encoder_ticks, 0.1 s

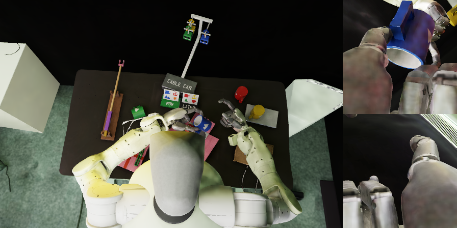R joints 12 -40 62 80 -38 24 24, 436 -196 202, 16 82 54, -89 -13 45, 73, tips -41 -54 204, -39 -138 204, -16 -76 100, 4 -80 92, 22 -87 79. L joints 36 -31 32 93 -88 3 8, 379 -92 178, -29 -91 -28, 95 -31 1, 56, tips -40 73 198, -39 141 198, -12 79 98, 5 80 91, 25 86 80. Camera 5 4 1310, 34 2 -94, 4 -100 -1
2185,1591,2754,2959,1614,2325,2326,73,-41,-54,204,-39,-138,204,-16,-76,100,4,-80,92,22,-87,79,2453,1690,2408,3112,1047,2081,2143,56,-40,73,198,-39,141,198,-12,79,98,5,80,91,25,86,80

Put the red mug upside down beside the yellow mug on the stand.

2185,1591,2754,2959,1614,2326,2326,76,-41,-55,204,-39,-138,204,-15,-76,100,4,-80,92,22,-87,79,2479,1723,2364,3137,911,2176,1991,12,-40,73,198,-39,141,198,-12,79,98,5,80,91,25,86,80
